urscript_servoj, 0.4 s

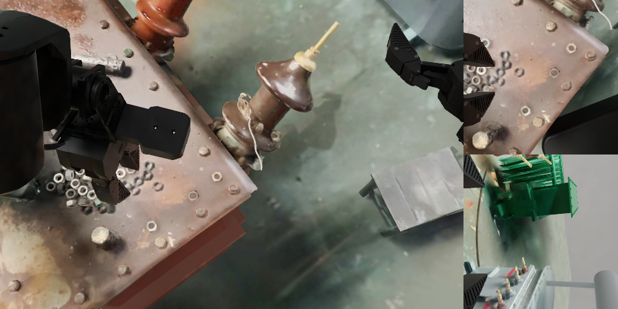R joints 2 -9 -3 -120 -7 37 7, 594 -245 140, 96 12 -26, 13 -99 2, 108. L joints 65 136 45 -109 28 31 -53, 425 216 52, 0 1 -100, -93 36 1, 35. Camera 215 80 670, 35 -4 -94, -11 -99 0
servoj([0.0306, -0.1520, -0.0573, -2.0876, -0.1291, 0.6405, 0.1222]) # right
rq_move(0) # right
servoj([1.1273, 2.3671, 0.7820, -1.9019, 0.4924, 0.5366, -0.9221]) # left
rq_move(171) # left

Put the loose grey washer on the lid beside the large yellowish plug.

servoj([1.2665, 2.4370, 0.9819, -1.6104, 0.8550, 0.9261, -0.7871]) # left
rq_move(169) # left
